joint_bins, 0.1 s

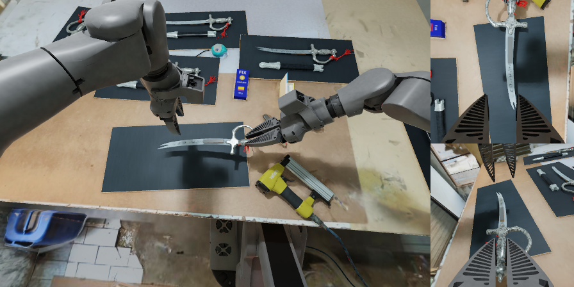R joints -20 -36 -59 -101 39 -50 48, 450 123 117, -8 74 -66, 97 -8 -21, 20. L joints -47 69 127 -107 -14 30 -74, 484 350 160, 0 0 -100, -100 7 0, 58. Camera 190 215 719, 38 3 -93, 3 -100 -2

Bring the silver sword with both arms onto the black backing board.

128 128 128 128 128 128 128 0 131 133 129 129 124 125 133 113
